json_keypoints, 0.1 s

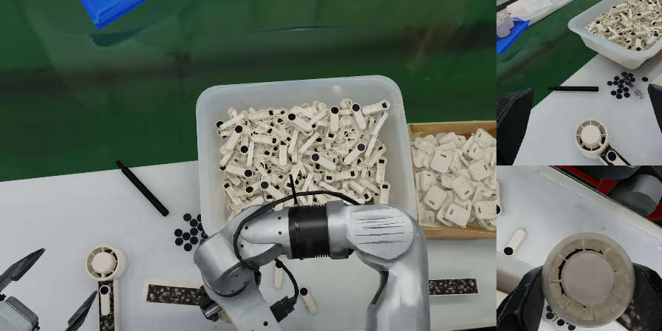R 145 12 129, -28 0 -96, -45 89 13, 57. L 198 226 207, 72 -61 -33, -68 -71 -17, 82. Camera 149 -11 867, 26 -2 -97, -10 -100 0
{"right": {"points": [178.5, 12.3, 244.5, 161.7, -21.9, 124.5, 127.4, 46.2, 134.5]}, "left": {"points": [111.8, 299.5, 246.3, 163.5, 190.0, 197.9, 233.1, 262.8, 215.2]}}

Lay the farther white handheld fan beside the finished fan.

{"right": {"points": [178.5, 12.2, 244.4, 158.3, -15.5, 125.3, 130.7, 39.5, 133.3]}, "left": {"points": [144.8, 254.4, 262.2, 155.3, 143.1, 195.0, 245.7, 181.7, 222.9]}}
